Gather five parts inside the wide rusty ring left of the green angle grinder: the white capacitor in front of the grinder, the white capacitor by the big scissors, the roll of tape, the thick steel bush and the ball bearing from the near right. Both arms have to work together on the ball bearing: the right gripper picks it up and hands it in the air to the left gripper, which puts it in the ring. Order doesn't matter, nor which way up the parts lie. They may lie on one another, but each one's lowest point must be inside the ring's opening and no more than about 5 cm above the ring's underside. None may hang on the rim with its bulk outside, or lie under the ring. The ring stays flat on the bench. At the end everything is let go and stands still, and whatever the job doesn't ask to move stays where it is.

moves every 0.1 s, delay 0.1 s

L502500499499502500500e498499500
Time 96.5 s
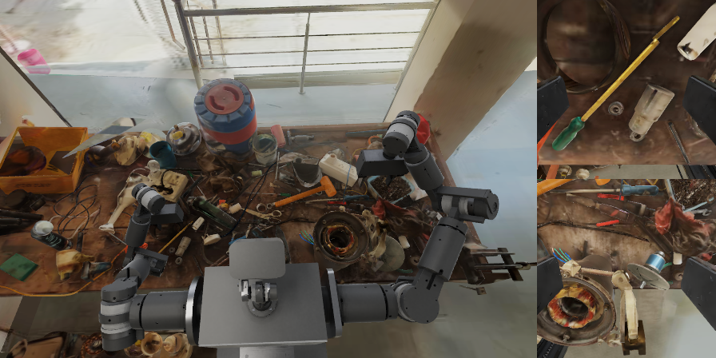C558 R585713379501600501600499502086e621680344 L387783371502600499600499505086e369753327

R501498501 L506501496498506500500e491495501
R501498501 L511503488496510500500e483491501
L514506477492513500500e477486502
L513509466487515501500e474483502
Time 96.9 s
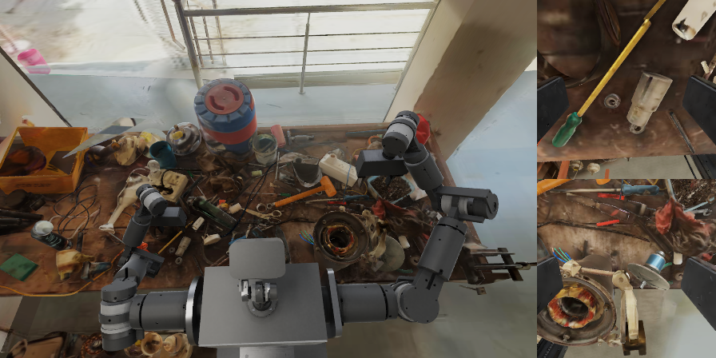C558 R585713379501600501600498502086e621680344 L392786364501600490600499492086e364750327

L508510455484514501500e474481501
L503508448482512501500e475481499
L499506448482509502500e479482499
L497503458485505502500e484486499
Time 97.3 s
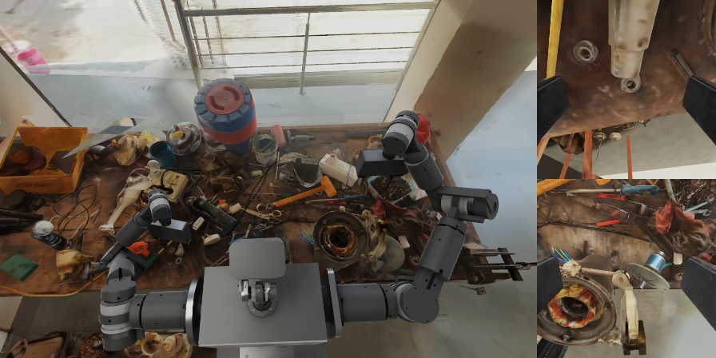C558 R585713379501600501600498502086e621680344 L394789343495594465597496474086e354744327

L497500474491502501500e490492499
L499499491e496497499
hold
hold
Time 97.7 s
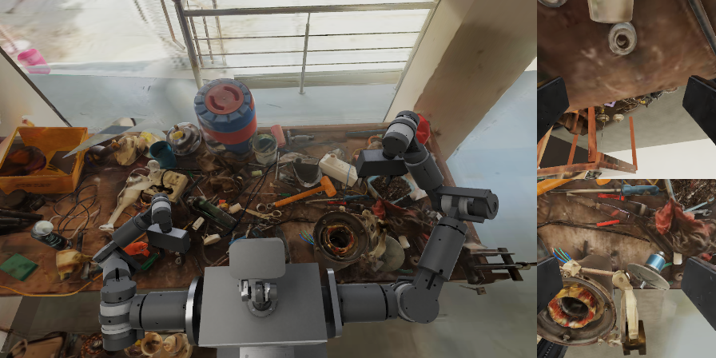C558 R585713379501600501600498502086e621680344 L393789336493591458596495473086e351741327

hold
hold
L501506501500500500460
L501512502500500500460
L500508502500500500479
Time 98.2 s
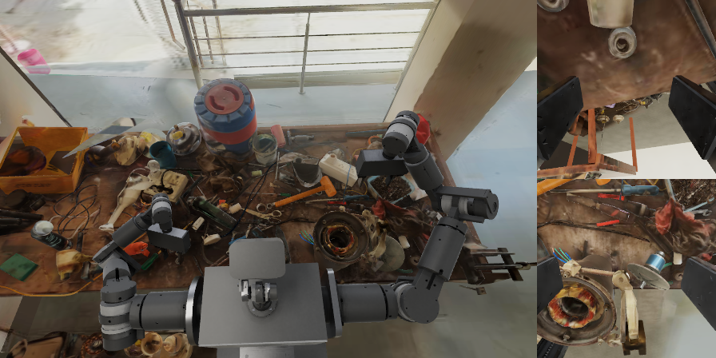C558 R585713379501600501600498502086e621680344 L393791337493591459596495473051e351741327

L500508501502500500492
L501512502503500500500e494498497
L501514502503500500500e495499497
L500513502504500501500
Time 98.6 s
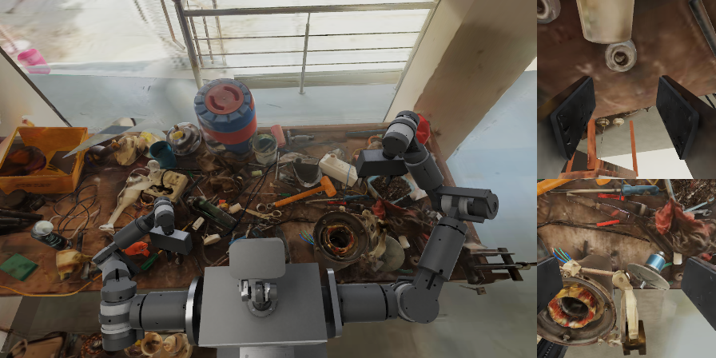C558 R585713379501600501600498502086e621680344 L394795338493592461596495473045e350742326

L500514502504500501500
L500514502504500501500
L500512502503500501500
L500510501
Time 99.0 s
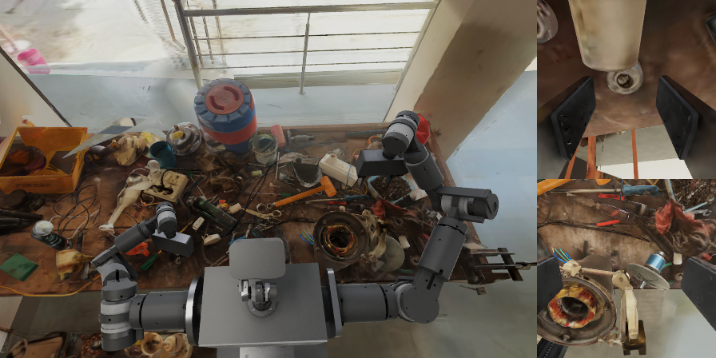C558 R585713379501600501600498502086e621680344 L394802339492594467596499473044e350744323

L500508501
L501505501
L500503501
L500502500500501499460
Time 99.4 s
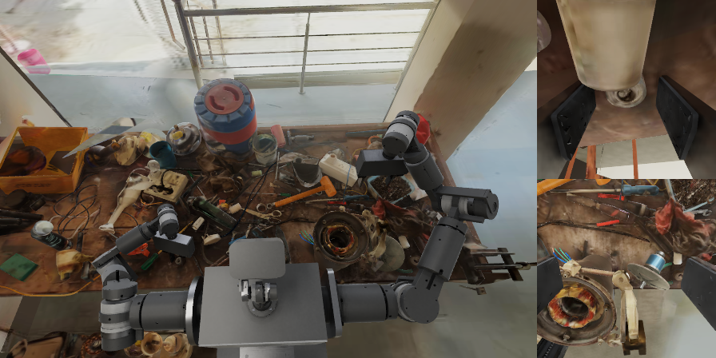C558 R585713379501600501600498502086e621680344 L394804339492594467596499473044e350744323

L500501500500500499460
L500500501500500500474
L500500501500500500475
L500500500500500500474
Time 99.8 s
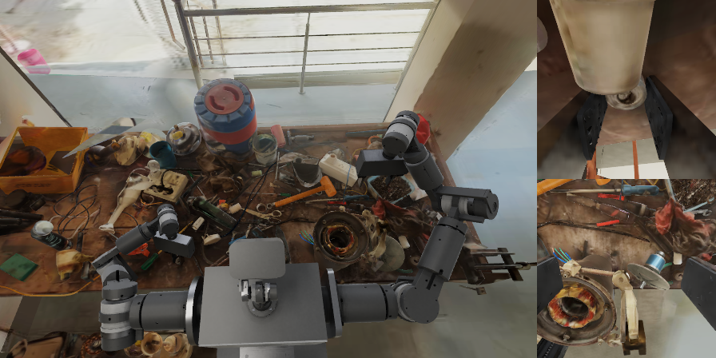C558 R585713379501600501600498502086e621680344 L394804339492594467596498472027e350744323

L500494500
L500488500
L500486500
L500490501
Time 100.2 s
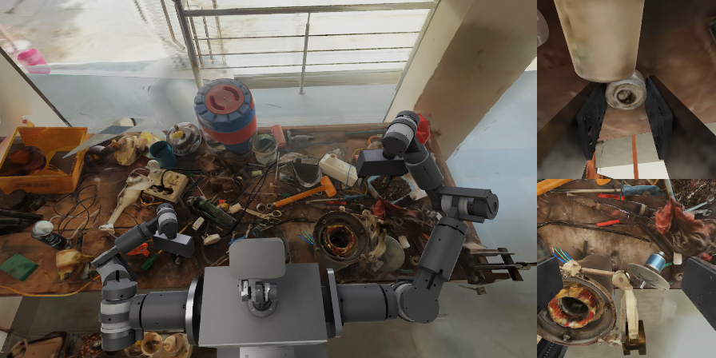C558 R585713379501600501600498502086e621680344 L394801339493594466596498472027e349744323

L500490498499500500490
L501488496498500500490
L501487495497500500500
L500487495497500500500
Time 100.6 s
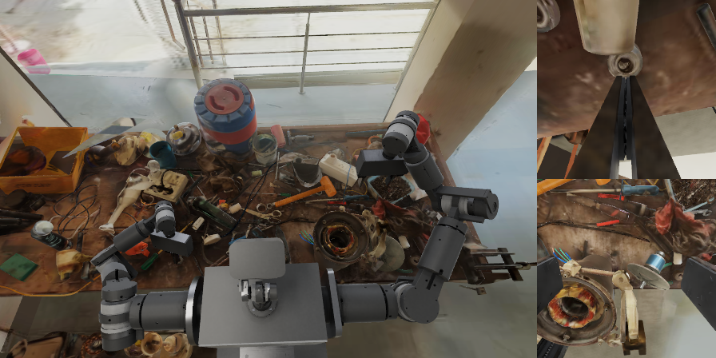C558 R585713379501600501600498502086e621680344 L394796337492593464596497473000e349742325

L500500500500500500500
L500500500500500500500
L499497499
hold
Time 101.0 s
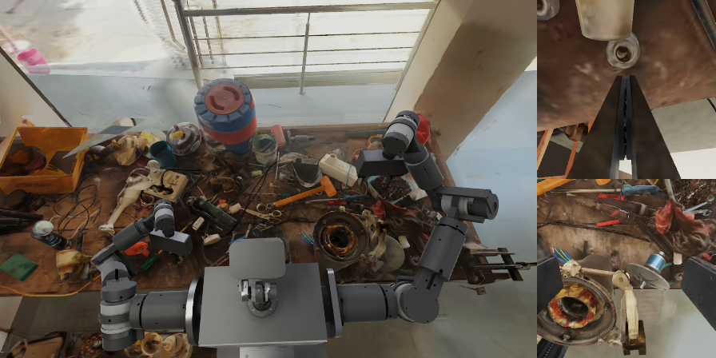C558 R585713379501600501600498502086e621680344 L394795336492592463596497473000e350741325

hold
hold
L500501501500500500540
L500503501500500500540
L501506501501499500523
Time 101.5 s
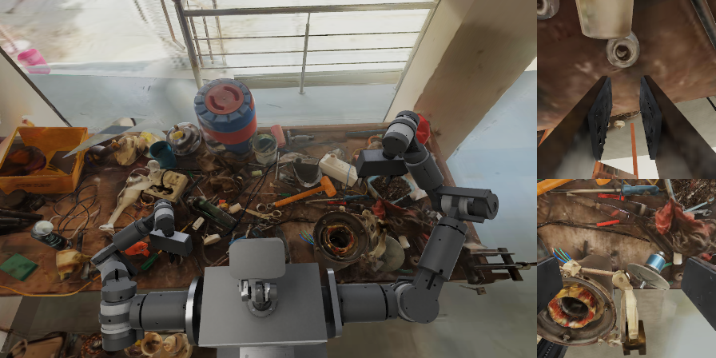C558 R585713379501600501600498502086e621680344 L394795337492592463596497473040e350742325

L501508502502498500500
L500508502501498500500
L500507502501498500500
L500506502501498500500
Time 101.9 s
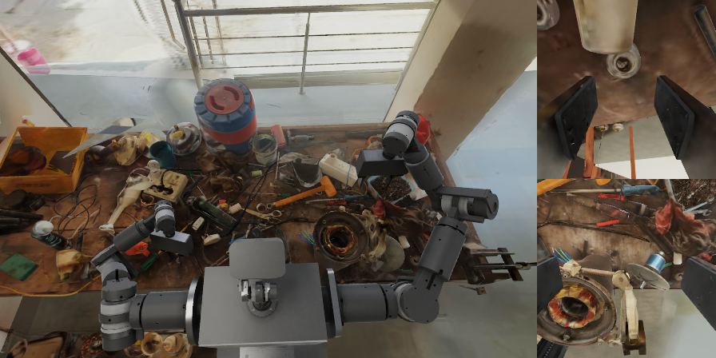C558 R585713379501600501600498502086e621680344 L394798338493593465597497475042e349743324

L500506501501498500500
L500505501501498500500
L500505501
L500505501501499500500
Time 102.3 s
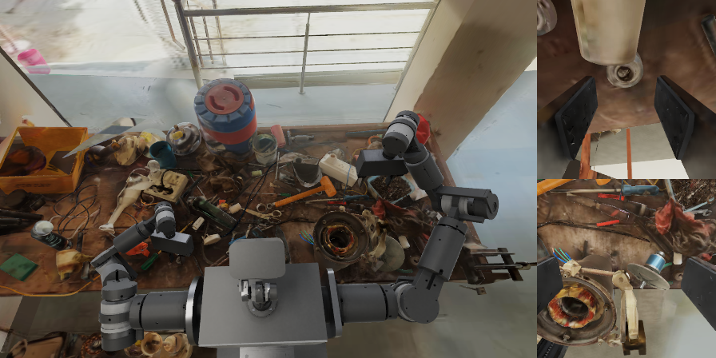C558 R585713379501600501600498502086e621680344 L395800338494594466597498477042e349743323

L500504501501499500500
L500503501501499501500
L500503501
L500503501501499500500e497497500
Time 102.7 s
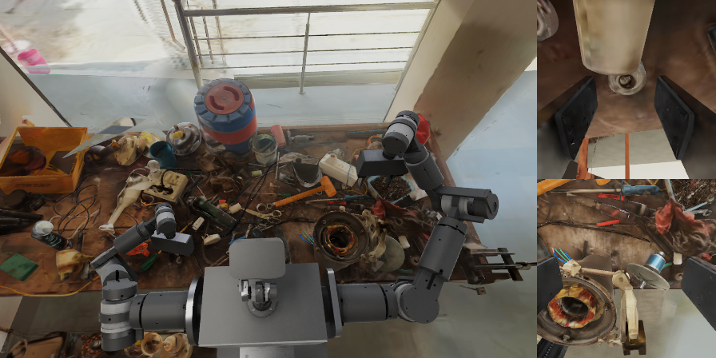C558 R585713379501600501600498502086e621680344 L394801339494594467598499479042e349744323

L500502501e497497500
L500502501
L500503501
L500503500
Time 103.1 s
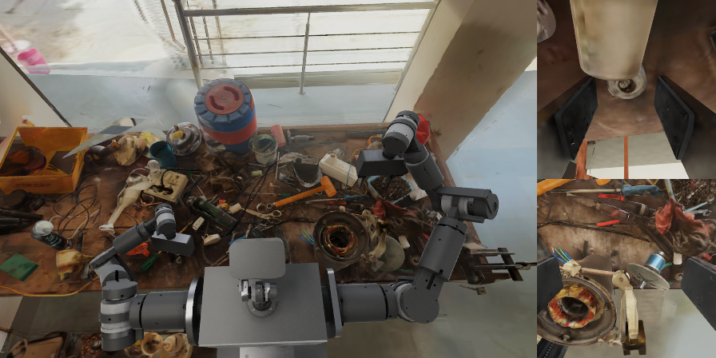C558 R585713379501600501600498502086e621680344 L394802339494594468598499480042e348743322

L500502500
L500502501
L500503501
L500503501
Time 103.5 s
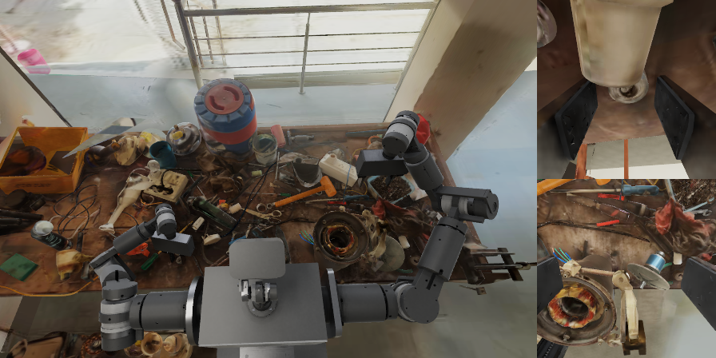C558 R585713379501600501600498502086e621680344 L394803339494594468598499480042e348743322

L500503501
L500503500
hold
L500500500500500500460
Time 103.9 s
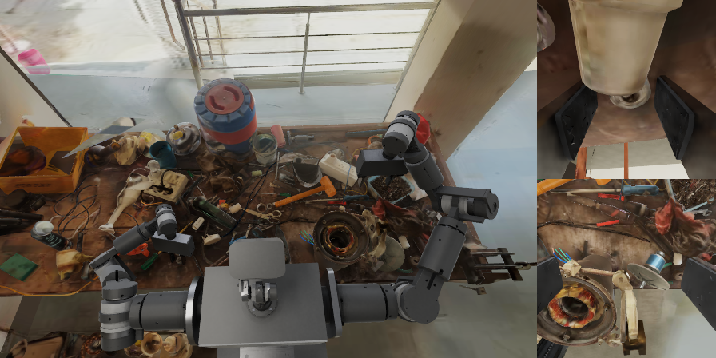C558 R585713379501600501600498502086e621680344 L394804339494594468598499480042e348744322

L500500501500500500460
L500500501500500500474
L500500500500500500474
L500500500500500500474
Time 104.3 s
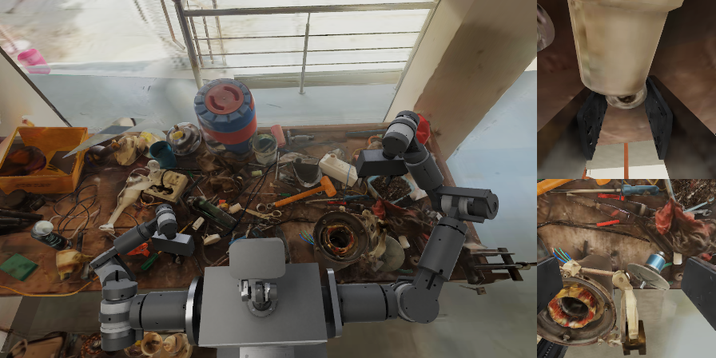C558 R585713379501600501600498502086e621680344 L394804339494594468598499480027e348744322

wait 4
L500495497499500500490
L500489495497500500490
L501487494497500500490
L501487495497500500490
L500487495
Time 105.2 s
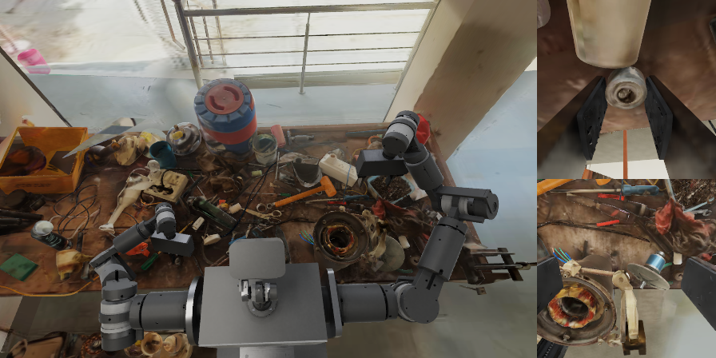C558 R585713379501600501600498502086e621680344 L395801337494593464598498480027e348743323

L500488495498500500490
L500488494497500500490
L501487494497500500490
L500487494497500500490
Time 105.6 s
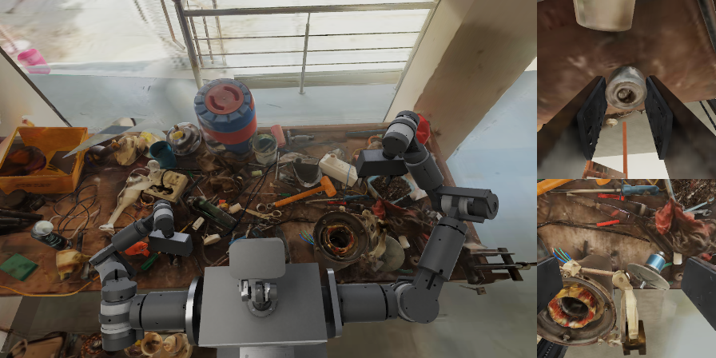C558 R585713379501600501600498502086e621680344 L395794334494591460598497480027e349741325

L500487495497500500490
L501487495497500500490e497489505
L501488495497500499490e496488505
L499493497
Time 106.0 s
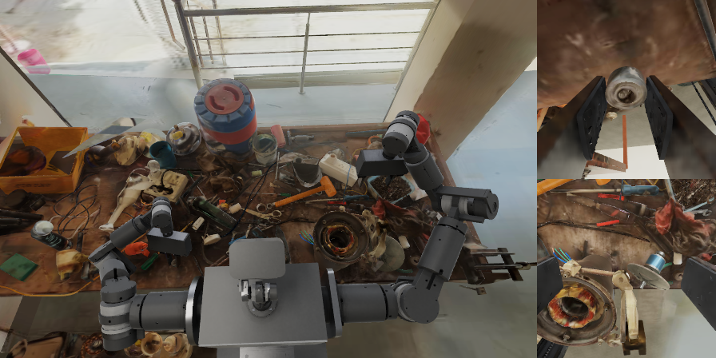C558 R585713379501600501600498502086e621680344 L395789332495589456598496480027e348738327

hold
hold
hold
L499500504501497501490e500499501
L496500517502491502490e498495501
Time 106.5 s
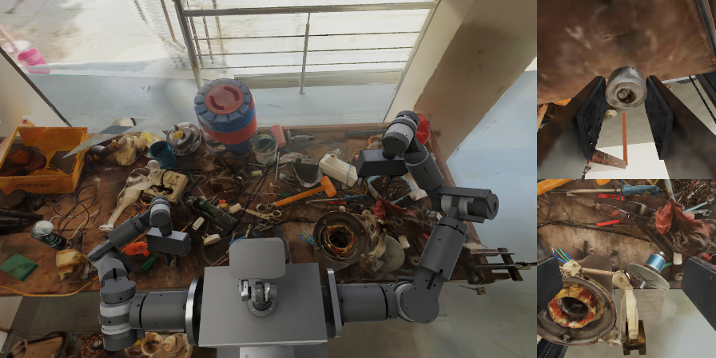C558 R585713379501600501600498502086e621680344 L395788332495589455598496481027e348736327

L491499532504483504490e497491503
L485496545506475505490e495487503
L478493554507470504490e493484502
L471490558507467504490e493482502
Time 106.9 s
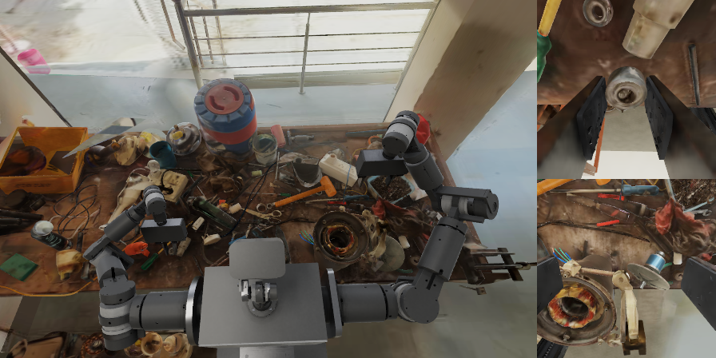C558 R585713379501600501600498502086e621680344 L388787350504592462599503516027e346732328

L467487557506465503490e493482502
L464484553506466501490e493482501
L464484545505469500490e494484500
L468486535504474500490e495487500
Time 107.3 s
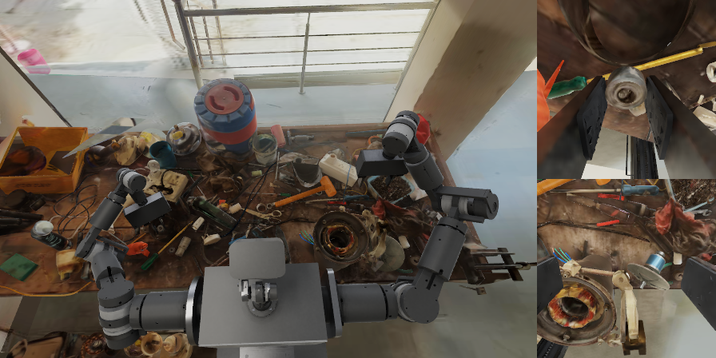C558 R585713379501600501600498502086e621680344 L373781372517595475578503562027e343725329

L475488525504480499490e496490499
L485492514502488499490e497494499
L494497505501496500490e499497500
hold
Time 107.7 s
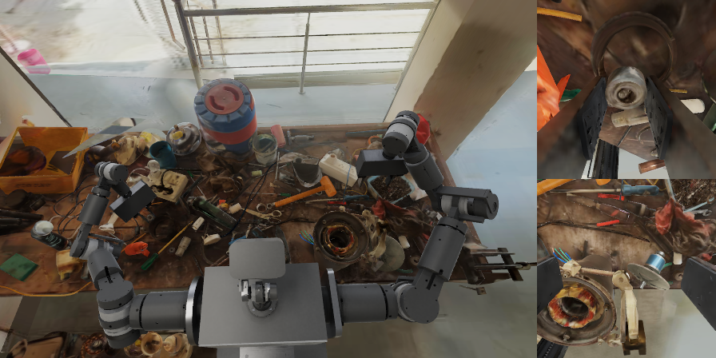C558 R585713379501600501600498502086e621680344 L365778379521596482564500577027e342721328

hold
hold
hold
L501506501
L501512500499500499490
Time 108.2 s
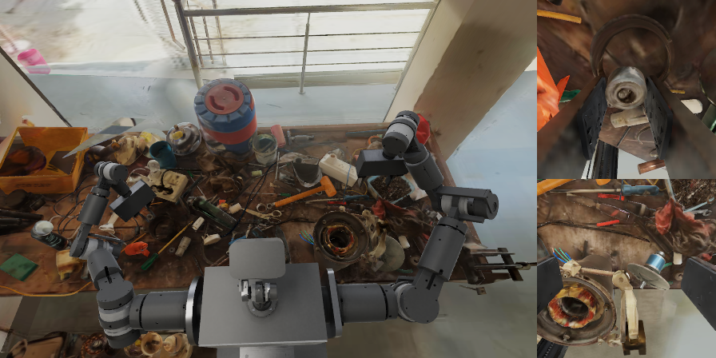C558 R585713379501600501600498502086e621680344 L365778379521596483564499577027e342722328

L501514500
L502514500
L502514500
L501514500
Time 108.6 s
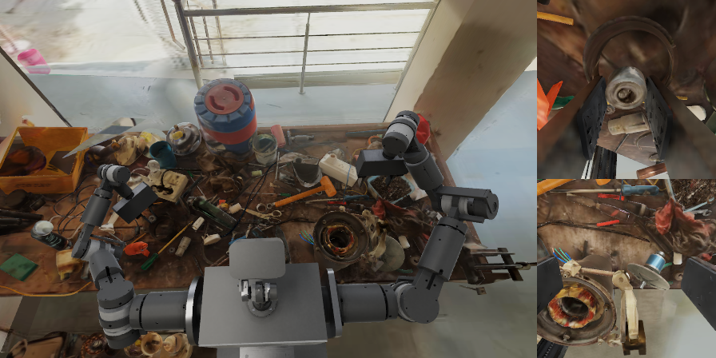C558 R585713379501600501600498502086e621680344 L366784380522596482564499577027e342724328

L501508500
L501509499499500500490
L501513500
L502514500
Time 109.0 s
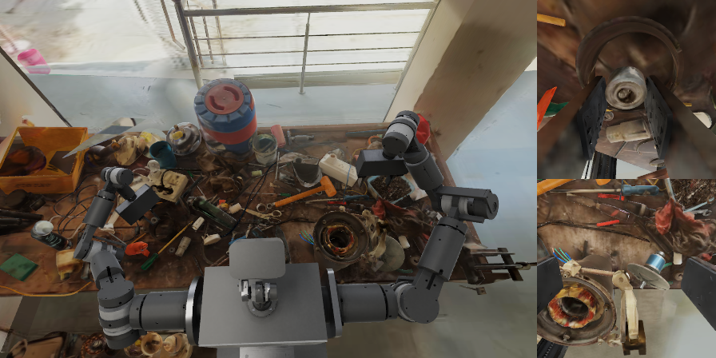C558 R585713379501600501600498502086e621680344 L366789380522596482564500577027e343726328

L502513500
L502514500
L502514500499500500490
L501509500
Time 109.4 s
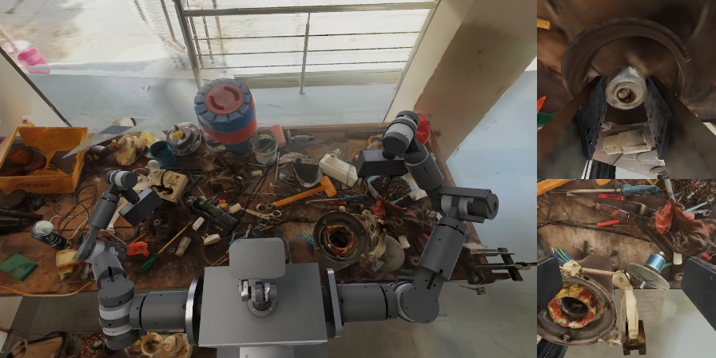C558 R585713379501600501600498502086e621680344 L367794380522596481564500577027e344728328

L500508500
L500510500
L499512500
L497514501
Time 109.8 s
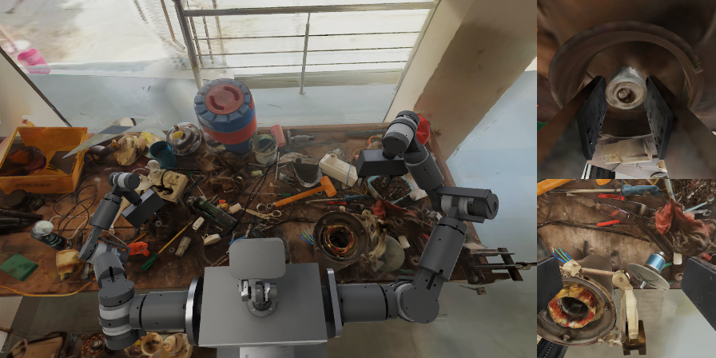C558 R585713379501600501600498502086e621680344 L367799380522596481564500577027e345730328

L497511501
L499508501
L500507500
L500505500500500500514
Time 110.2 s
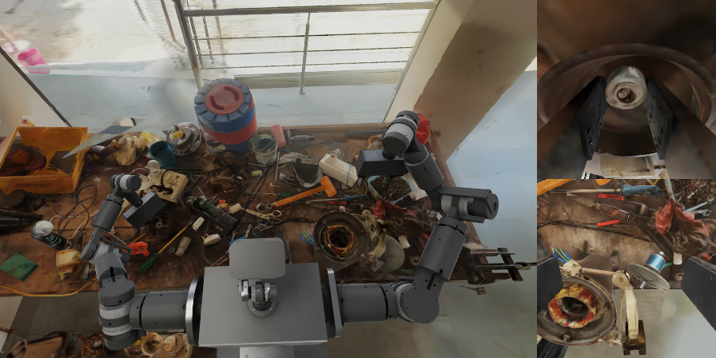C558 R585713379501600501600498502086e621680344 L367803380522596481564500577027e345731328

L500501500500500500507
hold
hold
hold
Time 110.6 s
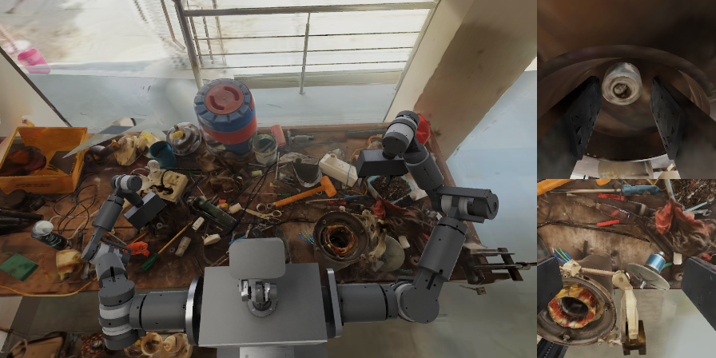C558 R585713379501600501600498502086e621680344 L367803380523596481564500577035e346731328

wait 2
L500494500
L500488500
L500486500
L500486500
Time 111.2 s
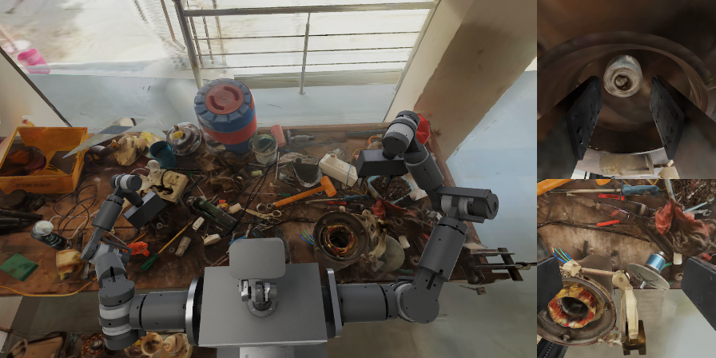C558 R585713379501600501600498502086e621680344 L367800380522595481564501577035e345730328

L500487501
L499487503
L499487504501500500500
L499487505502500500518
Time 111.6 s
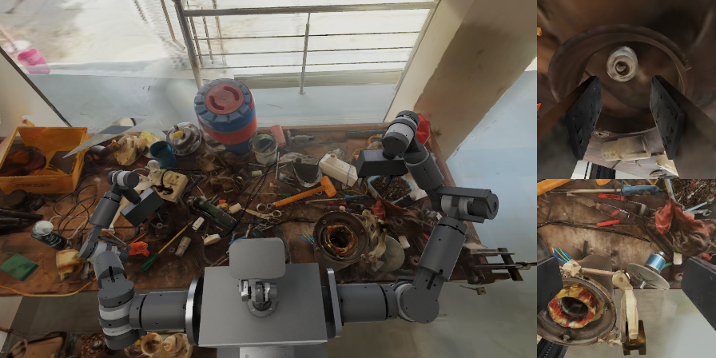C558 R585713379501600501600498502086e621680344 L367795381522596481564500577035e345728329

L499487505502500500518
L499487505502500500505
L499487505
L499487505502500500500
